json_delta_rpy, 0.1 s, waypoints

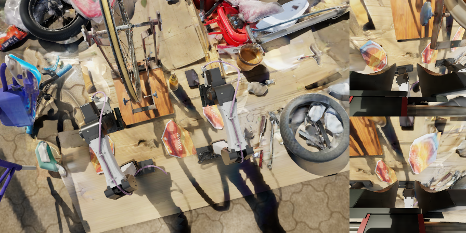R 236 -217 247, 27 2 -96, 0 -100 -2, 49. L 221 230 240, 32 -23 -92, -1 -97 23, 62. Camera 18 7 1258, 18 -5 -98, -22 -97 0

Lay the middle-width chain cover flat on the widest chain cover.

{"right": {"position": {"x": -13.0, "y": 17.8, "z": -16.7}, "rotation": {"roll": -0.6, "pitch": 0.9, "yaw": -2.1}, "grip": 0.37}, "left": {"position": {"x": -17.6, "y": -20.8, "z": -16.5}, "rotation": {"roll": -7.0, "pitch": 0.0, "yaw": 0.5}, "grip": 0.60}}
